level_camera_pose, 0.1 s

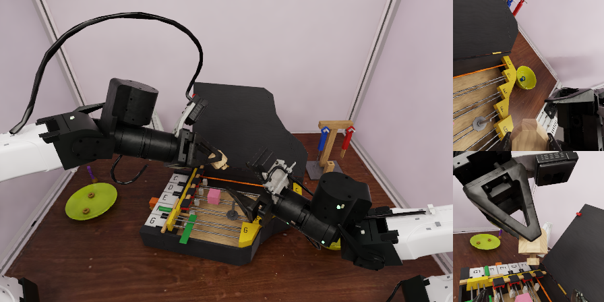R 27 347 348, -78 -4 62, 61 -28 74, 68. L -30 320 384, 87 44 23, 48 -63 -62, 30. Camera 630, 0 62 78, 100 1 0
R507587337422496562561472574068 L493580346587544523548437438030

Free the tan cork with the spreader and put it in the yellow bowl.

R505583337422492562561474575068 L493580346587544523548437438000
